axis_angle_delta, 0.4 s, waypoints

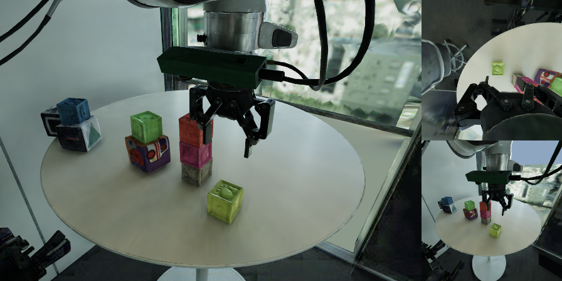R 487 -217 154, 0 -2 -100, -7 100 -2, 77. Camera 146 -404 386, 73 47 -49, 56 -83 4

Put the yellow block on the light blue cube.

position: 0.6 -0.7 -8.1; rotation: 0.74 0.02 0.67 1.2; gripper: 7.8
